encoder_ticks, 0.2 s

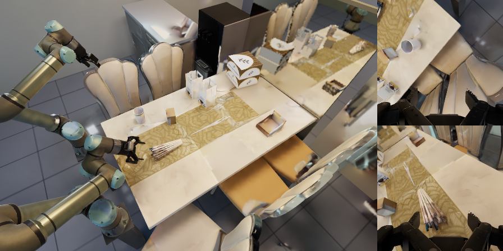R joints 117 -122 147 -151 -112 -121, 304 -102 224, 66 -9 -75, -51 -79 -35, 88. L joints 117 -117 103 -96 -100 -13, 292 535 425, 36 0 -93, -58 78 -23, 87. Camera 204 -728 1212, 34 51 -79, 84 -55 0
3376,656,3715,329,770,674,88,3375,718,3218,959,911,1896,87

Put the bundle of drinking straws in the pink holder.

3513,792,3726,219,674,520,88,3370,728,3148,1015,978,2028,88
